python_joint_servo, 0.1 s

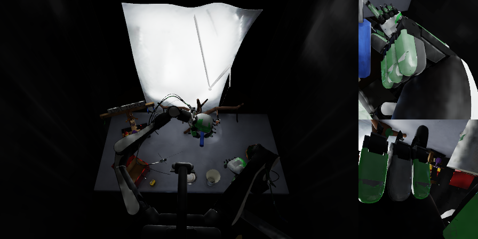R joints -102 -36 40 12 82 -54, 264 -283 82, -16 61 -78, -95 -32 -6, 81, tips 35 126 69, 40 18 78, 23 75 5, 37 73 -8, 46 76 -27. L joints -15 -92 86 125 -57 -56, 392 -101 308, -37 -7 -93, -4 -100 9, 20, tips 22 -94 80, 22 -48 82, 17 -74 18, 35 -74 8, 51 -73 -3. Camera -157 2 1291, 56 2 -83, 4 -100 0
right.servo_j([-1.780, -0.624, 0.691, 0.208, 1.431, -0.946])
right.gripper.move(0.081)
right.move_thumb(0.035, 0.126, 0.069)
right.move_index(0.040, 0.018, 0.078)
right.move_middle(0.023, 0.075, 0.005)
right.move_ring(0.037, 0.073, -0.008)
right.move_little(0.046, 0.076, -0.027)
left.servo_j([-0.256, -1.605, 1.496, 2.186, -0.992, -0.979])
left.gripper.move(0.020)
left.move_thumb(0.022, -0.094, 0.080)
left.move_index(0.022, -0.048, 0.082)
left.move_middle(0.017, -0.074, 0.018)
left.move_ring(0.035, -0.074, 0.008)
left.move_little(0.051, -0.073, -0.003)

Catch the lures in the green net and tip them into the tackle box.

right.servo_j([-1.777, -0.610, 0.665, 0.199, 1.431, -1.118])
right.gripper.move(0.072)
right.move_thumb(0.035, 0.124, 0.070)
right.move_index(0.040, 0.020, 0.078)
left.gripper.move(0.000)
left.move_index(0.022, -0.047, 0.082)
